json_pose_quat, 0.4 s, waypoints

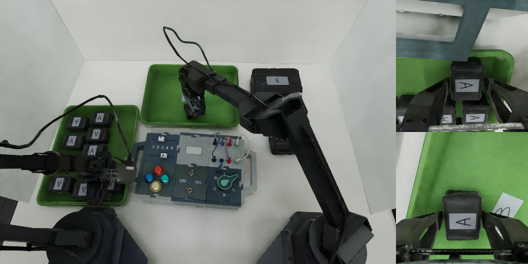R 448 38 31, -1 -1 -100, 94 34 -1, 58. L 162 298 33, 0 0 -100, -100 0 0, 58. Camera -3 0 746, 44 3 -90, 1 -100 -2
{"right": {"position": [0.448, 0.038, 0.031], "rotation": [0.001, -0.575, -0.818, 0.006], "gripper": 0.058}, "left": {"position": [0.162, 0.298, 0.033], "rotation": [0.001, 0.707, -0.707, 0.000], "gripper": 0.058}}

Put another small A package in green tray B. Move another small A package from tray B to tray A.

{"right": {"position": [0.429, -0.003, 0.082], "rotation": [0.001, -0.524, -0.852, 0.003], "gripper": 0.067}, "left": {"position": [0.203, 0.281, 0.109], "rotation": [0.019, 0.708, -0.705, 0.017], "gripper": 0.067}}
